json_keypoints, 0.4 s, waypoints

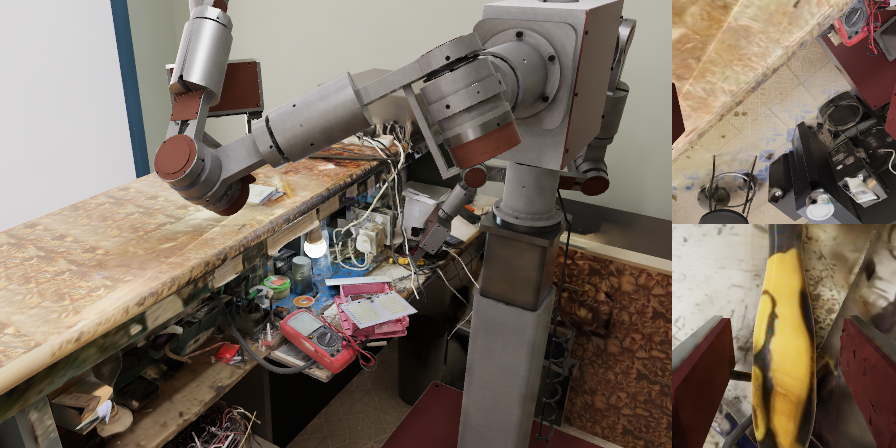R 355 -232 26, 46 19 -87, 39 -92 0, 42. L 425 420 498, -6 1 -100, -66 -75 3, 84. Camera -296 1150 824, 50 -76 -42, -83 -55 0
{"right": {"points": [300.0, -254.9, 130.0, 343.1, -203.4, 25.8, 367.2, -260.8, 26.0]}, "left": {"points": [432.0, 419.4, 617.8, 390.8, 381.3, 499.6, 459.4, 459.4, 496.3]}}

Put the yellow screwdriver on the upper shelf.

{"right": {"points": [299.4, -254.6, 120.1, 342.9, -203.5, 15.9, 366.5, -260.8, 16.1]}, "left": {"points": [432.0, 419.2, 617.6, 390.8, 381.2, 499.4, 459.5, 459.3, 496.1]}}
